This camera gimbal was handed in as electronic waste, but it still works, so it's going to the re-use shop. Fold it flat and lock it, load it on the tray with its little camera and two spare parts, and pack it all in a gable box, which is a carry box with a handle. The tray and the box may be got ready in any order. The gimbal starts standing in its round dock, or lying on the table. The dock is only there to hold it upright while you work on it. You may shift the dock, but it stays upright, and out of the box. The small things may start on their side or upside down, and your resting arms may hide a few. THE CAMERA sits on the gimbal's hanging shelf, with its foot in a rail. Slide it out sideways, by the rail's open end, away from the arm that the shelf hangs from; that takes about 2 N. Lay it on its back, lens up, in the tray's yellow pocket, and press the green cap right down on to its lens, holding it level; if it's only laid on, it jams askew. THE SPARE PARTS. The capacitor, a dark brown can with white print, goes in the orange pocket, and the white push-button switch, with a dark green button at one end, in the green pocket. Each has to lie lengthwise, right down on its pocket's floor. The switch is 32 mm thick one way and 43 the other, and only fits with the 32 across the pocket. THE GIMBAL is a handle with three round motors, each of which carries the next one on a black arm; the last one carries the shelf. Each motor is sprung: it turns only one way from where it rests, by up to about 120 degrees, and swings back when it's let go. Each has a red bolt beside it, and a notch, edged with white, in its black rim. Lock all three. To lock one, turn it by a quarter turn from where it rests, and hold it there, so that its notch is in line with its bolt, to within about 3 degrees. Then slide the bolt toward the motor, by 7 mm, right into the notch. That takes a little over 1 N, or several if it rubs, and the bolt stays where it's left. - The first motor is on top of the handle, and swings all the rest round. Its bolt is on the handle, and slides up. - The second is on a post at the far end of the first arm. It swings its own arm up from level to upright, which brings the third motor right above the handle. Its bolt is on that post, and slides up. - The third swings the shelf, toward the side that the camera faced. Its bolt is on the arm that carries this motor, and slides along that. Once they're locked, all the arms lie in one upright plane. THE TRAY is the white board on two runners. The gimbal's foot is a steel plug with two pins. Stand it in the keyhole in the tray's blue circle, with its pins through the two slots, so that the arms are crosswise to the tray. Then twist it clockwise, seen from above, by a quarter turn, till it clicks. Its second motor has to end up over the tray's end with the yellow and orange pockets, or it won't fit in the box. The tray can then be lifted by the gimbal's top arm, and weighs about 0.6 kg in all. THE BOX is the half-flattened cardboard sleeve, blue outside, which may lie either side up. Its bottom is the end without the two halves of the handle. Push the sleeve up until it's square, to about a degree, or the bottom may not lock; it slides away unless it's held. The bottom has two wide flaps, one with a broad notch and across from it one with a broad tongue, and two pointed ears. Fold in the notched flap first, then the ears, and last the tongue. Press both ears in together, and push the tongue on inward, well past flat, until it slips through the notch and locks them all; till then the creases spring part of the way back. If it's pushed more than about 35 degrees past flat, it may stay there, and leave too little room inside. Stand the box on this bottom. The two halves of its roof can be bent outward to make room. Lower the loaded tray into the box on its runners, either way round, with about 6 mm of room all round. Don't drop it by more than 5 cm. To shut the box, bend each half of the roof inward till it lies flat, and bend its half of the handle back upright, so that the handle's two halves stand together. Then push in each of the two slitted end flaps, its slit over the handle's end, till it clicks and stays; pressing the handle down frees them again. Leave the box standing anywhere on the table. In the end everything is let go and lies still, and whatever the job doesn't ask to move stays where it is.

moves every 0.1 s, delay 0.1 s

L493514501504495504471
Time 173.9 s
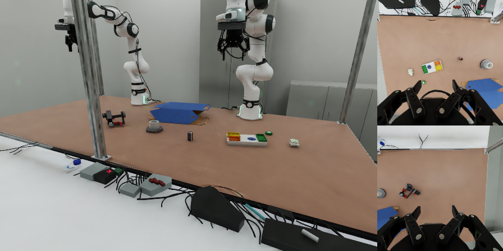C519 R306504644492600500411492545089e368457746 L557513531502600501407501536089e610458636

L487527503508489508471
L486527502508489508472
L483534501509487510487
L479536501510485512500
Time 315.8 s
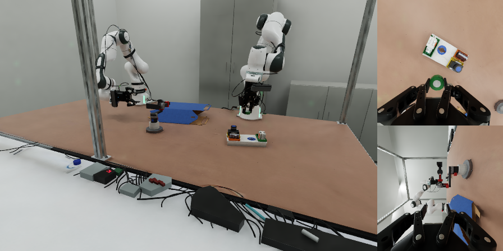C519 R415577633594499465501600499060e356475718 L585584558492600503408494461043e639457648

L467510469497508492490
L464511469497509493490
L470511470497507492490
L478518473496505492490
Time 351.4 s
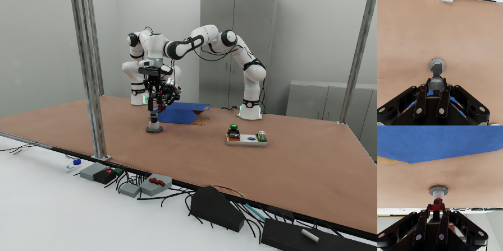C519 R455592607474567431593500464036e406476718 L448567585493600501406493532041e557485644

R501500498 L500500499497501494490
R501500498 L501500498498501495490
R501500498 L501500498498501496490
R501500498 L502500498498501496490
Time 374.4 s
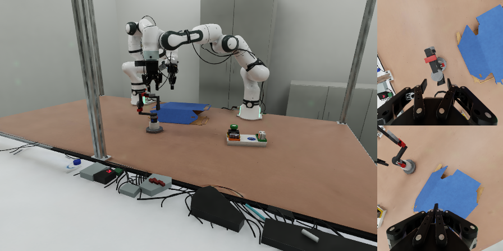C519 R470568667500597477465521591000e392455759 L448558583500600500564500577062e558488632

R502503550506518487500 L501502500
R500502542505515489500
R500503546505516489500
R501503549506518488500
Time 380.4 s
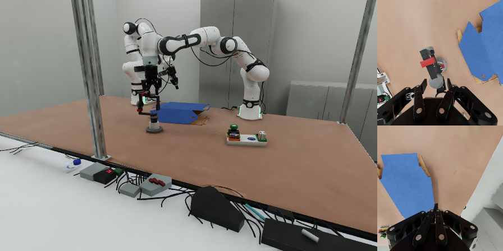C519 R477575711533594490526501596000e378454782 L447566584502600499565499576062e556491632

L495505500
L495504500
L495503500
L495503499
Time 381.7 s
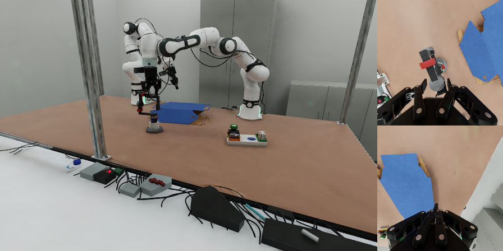C519 R477575711533594490526501596000e378454782 L447567584502600499565499576062e555492632

L498498500
L499498500
hold
hold
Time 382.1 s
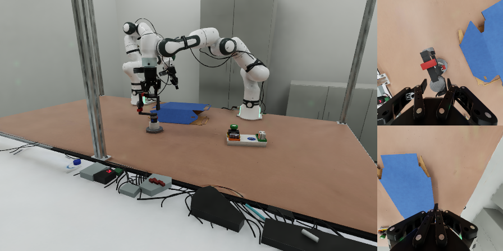C519 R477575711533594490526501596000e378454782 L446567584502600499565500576062e555493632

hold
L501500500500501499460
L502500500500501499460
L502500500500500499460
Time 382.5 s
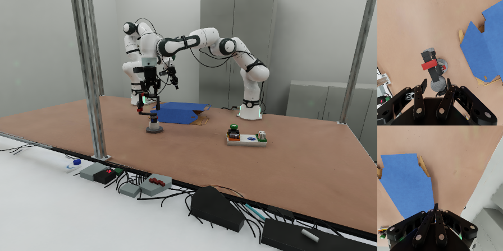C519 R477575711533594490526501596000e378454782 L445567584501600498565500576054e555493632

L502500501500500499460
L502500501500500499460
L502500500500500499460
L502500500501500499460
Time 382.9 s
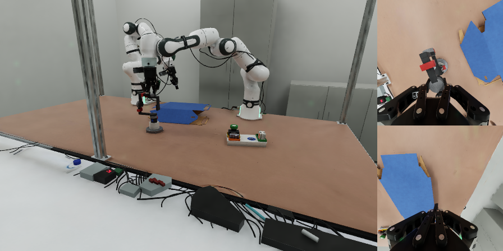C519 R477575711533594490526501596000e378454782 L445567584501600498566500575041e555493632

L502500500
L502500500
L503500500
L503500500
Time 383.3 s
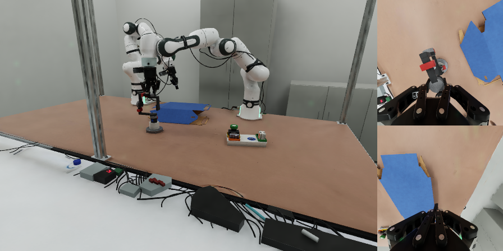C519 R477575711533594490526501596000e378454782 L445567584501600498566500575041e554493632

L503500500
L503500500
L503500500
L503500500
L503500500
L503500500
L502500500
L502500500
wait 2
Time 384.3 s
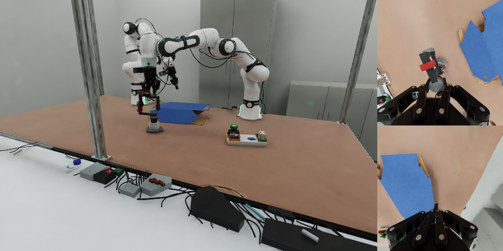C519 R477575711533594490526501596000e378454782 L446567584502600498566500576041e554494632

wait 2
L500492501
L500484501
L499476500
L498470500
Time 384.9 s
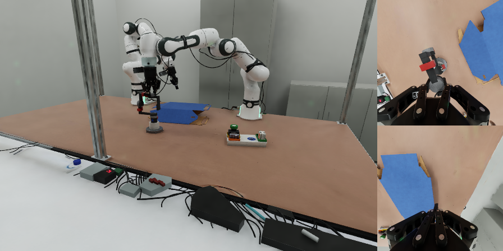C519 R477575711533594490526501596000e378454782 L446566584503600499565499576041e554494632

L498467499
L497468499
L507461499
L515455499
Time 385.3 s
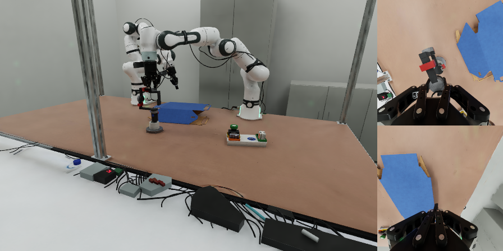C519 R477575711533594490526501596000e378454782 L448558583504600499565498576041e554494632

L527457499500496503490
L538458500501491504490
L545464503501488503490
L550473503501484503490
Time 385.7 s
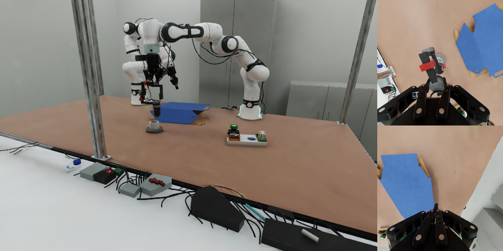C519 R477575711533594490526501596000e378454782 L453548580504600498563499578041e559488632

L551480503501482504490
L548486503501482504490
L548491500501481504490
L548494498501481504490
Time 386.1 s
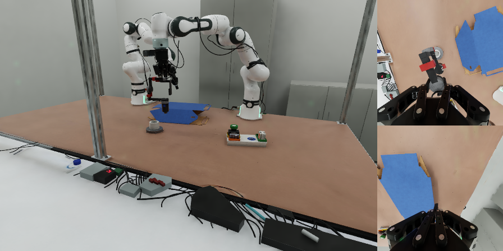C519 R477575711533594490526501596000e378454782 L467542577505600499551499586041e569476635

L545496497501482505490
L545497496500481505490
L546496496500481505490
L544496497500481505490
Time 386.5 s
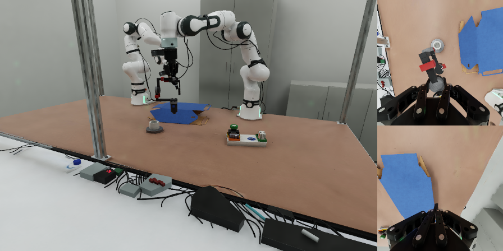C519 R477575711533594490526501596000e378454782 L481542573505600499536499593041e578469637

L545495496500481506490
L545495495499481506490
L543495496499482506490
L544496495499482505490
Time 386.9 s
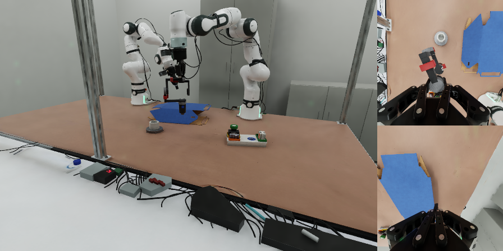C519 R477575711533594490526501596000e378454782 L492541568505600500522499598040e586464638

L544496495499481505490
L542496495498482505490
L542496493498482505490
L544496493497482504490
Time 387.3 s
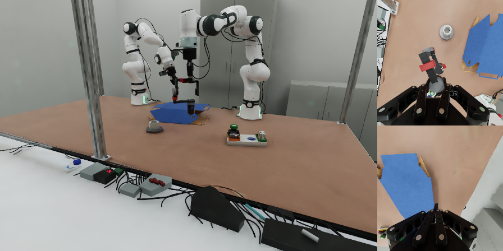C519 R477575711533594490526501596000e378454782 L507541563504600502503498600040e594460640

L542496493497482504490
L543496492496482504490
L544496491496482503490
L543496491496483503490
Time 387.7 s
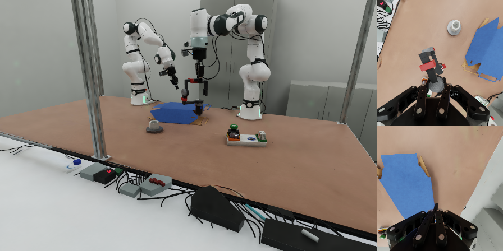C519 R477575711533594490526501596000e378454782 L520541559504600503486497599040e601458641

L544496490495482503490
L544497490495482503490
L542497491495482503490
L542497491495482503490
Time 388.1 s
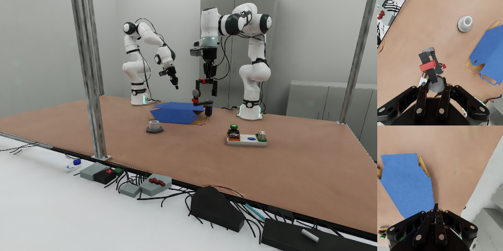C519 R477575711533594490526501596000e378454782 L533541554504600504470498595040e607457642

L543496490495482503490
L540496491495483503490
L541497490495483503490
L541497490495483503490
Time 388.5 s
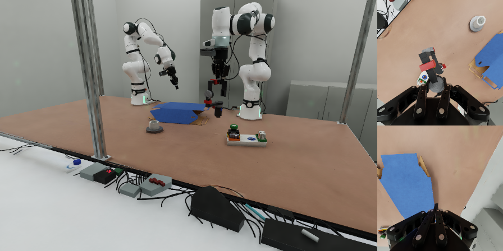C519 R477575711533594490526501596000e378454782 L546540549503600504454498589040e612456644

L539497491495483503490
L540497490495483503490
L541497490495482502490
L539497490495483502490e518497516
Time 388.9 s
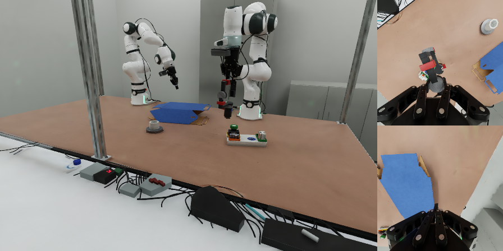C519 R477575711533594490526501596000e378454782 L560540544503600504440499580040e616455645

L539497490495483502490e517498516
L539497489495482502490
L536497490495483502490
L535501491495482502490
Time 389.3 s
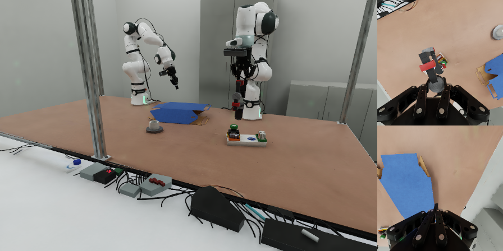C519 R477575711533594490526501596000e378454782 L574540539503600504428499569040e618455645

L535505490495482502490
L533508491495483502490
L527520493495484501490
L519530495495486500490
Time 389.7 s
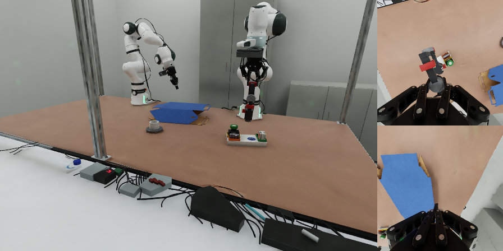C519 R477575711533594490526501596000e378454782 L586542535502600504417499556040e620455645

L509529498495489499490
L502530500495493499490
L498528499495496499490
L497527498495497500490
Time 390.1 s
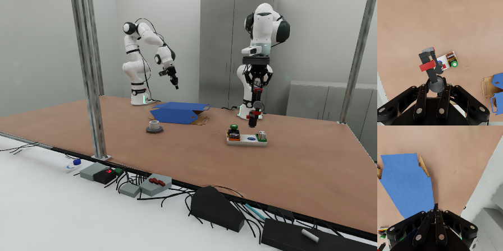C519 R477575711533594490526501596000e378454782 L590550534502600504412500548040e620455644

L497525498495498500490
L498522499496498500490
L497515499496498500490
L497512499496498500490
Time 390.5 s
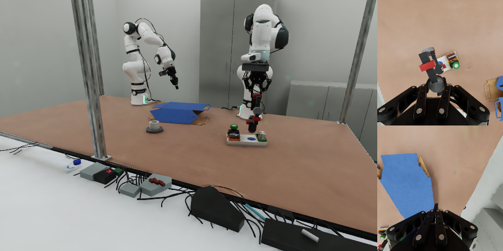C519 R477575711533594490526501596000e378454782 L590557534503600503412501548040e619455643

L496510498496498501490
L496510499496498501490
L496511499496498501490
L496512499496498501490
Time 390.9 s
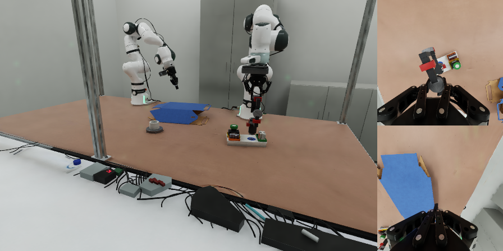C519 R477575711533594490526501596000e378454782 L591560534503600504412501548040e618456642

L496511499496498501490
L495508499496498501490
L495505499496498501490
L495503499496498502490
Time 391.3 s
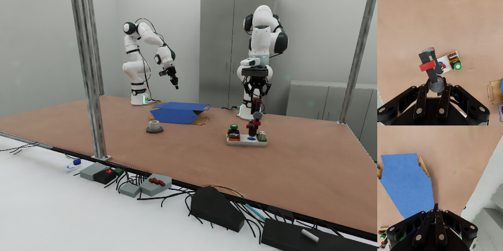C519 R477575711533594490526501596000e378454782 L591563534504600504412501548040e618456641

L495502500496498502490
L495502500496498502490
L495502500496498502490
L495502500496498502490
L495502500496498502490
L495501502497499501490
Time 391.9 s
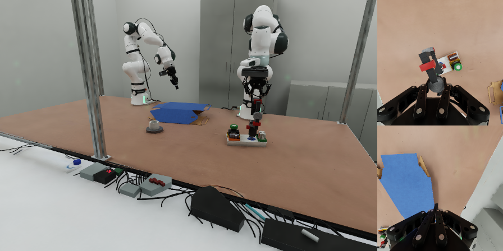C519 R477575711533594490526501596000e378454782 L591563533503600502412502547040e618456641

L496499503
L497497504
L497495503
L497495503
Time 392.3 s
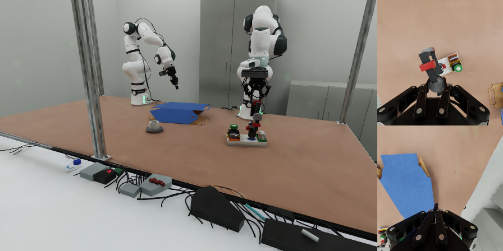C519 R477575711533594490526501596000e378454782 L590564533503600501412502547040e618456641

L497495503
L497495503
L497495503
L498495503
L499496503
L501497503
L502499502
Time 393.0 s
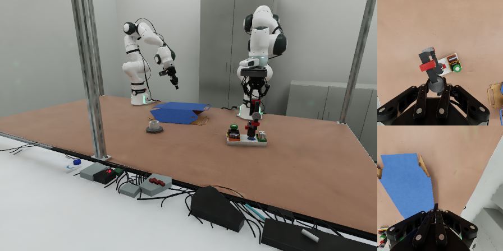C519 R477575711533594490526501596000e378454782 L589563533502600500412502547040e618456642

L502500501
L502501500
L502501499
L502501499
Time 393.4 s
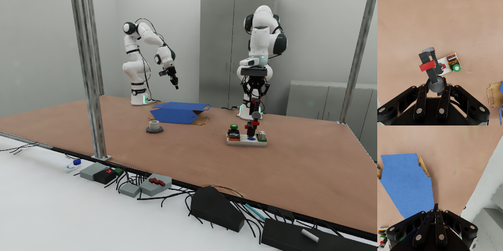C519 R477575711533594490526501596000e378454782 L589563534502600500412501547040e619455643

L502501499
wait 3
L501503500501500499490
L502505501503500497490
L502505500503500497490
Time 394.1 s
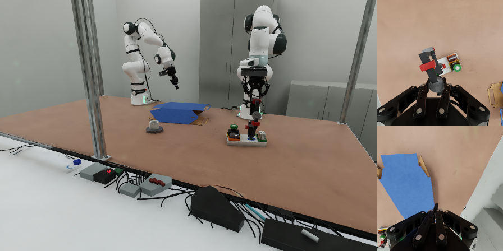C519 R477575711533594490526501596000e378454782 L590563534503600500412502547040e619455643

L501505500503500497490
L500504500503500498490
L500504500503500498490
L500504500503500498490
L500504500503500498490
L500504500503500498490
L500504500503500498490
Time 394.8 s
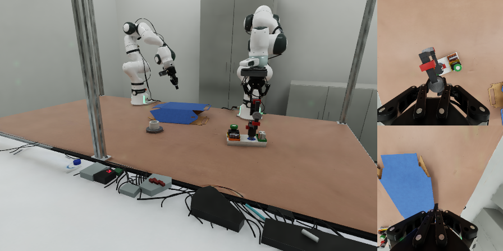C519 R477575711533594490526501596000e378454782 L590564534503600500412503547040e619456643

L500504499
L500502497
L499500496
L499499495
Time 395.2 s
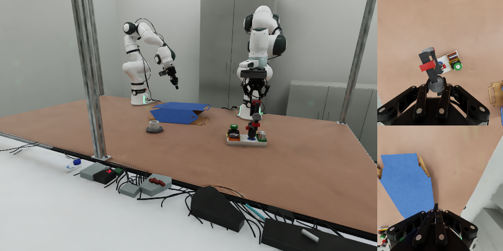C519 R477575711533594490526501596000e378454782 L590565535504600502412503547040e618456642

L499498496
L499498496
L499498496
L499498496
L499498496
L499498496
L499498496
L499499497
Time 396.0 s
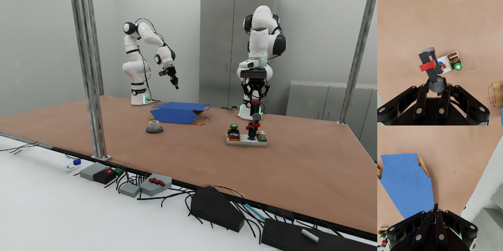C519 R477575711533594490526501596000e378454782 L590565535505600503412503547040e618456642

hold
hold
hold
hold
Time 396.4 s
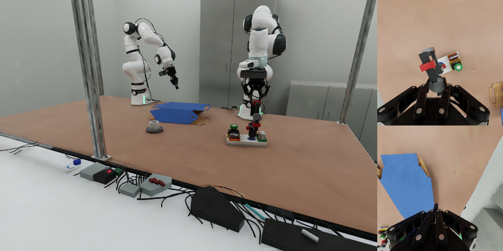C519 R477575711533594490526501596000e378454782 L590565534505600503412503547040e617456641

hold
hold
L499500501500499500490
hold
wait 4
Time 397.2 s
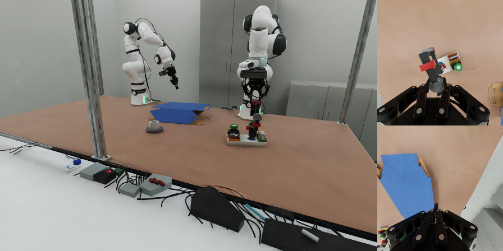C519 R477575711533594490526501596000e378454782 L590565534505600503412503546040e617456641

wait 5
L500501501
hold
L500503501
L500505501
L500506501
L500508501
L500509501
L500509501
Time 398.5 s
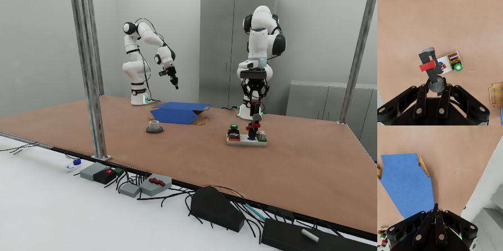C519 R477575711533594490526501596000e378454782 L590565534506600503411504546040e617456641

L500508500
L500506500
L500506500
L500506500
L500506500
L500506500
L500506500
L500506500
L500506500
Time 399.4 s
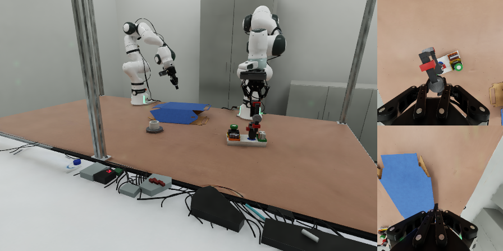C519 R477575711533594490526501596000e378454782 L590566534506600504412504546040e616456640

L500506500
L500505502
L501503502
L501500503
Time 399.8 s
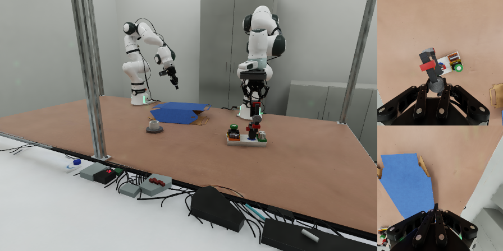C519 R477575711533594490526501596000e378454782 L590566534506600502412504546041e616456640

L501497503
L501494503
L501494503
L501494503
L501494503
L501494503
L501494503
L501494503
L501494503
L501495503
L501496503
L500498502
hold
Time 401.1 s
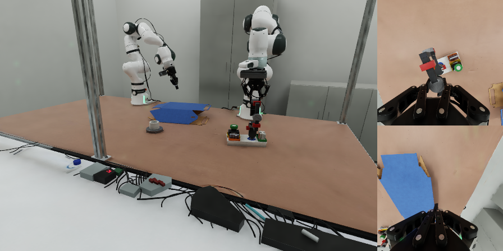C519 R477575711533594490526501596000e378454782 L590565534505600502411503546041e617456641

hold
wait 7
L500500500498500501490
L500500500497500501490
L500500500497500501490
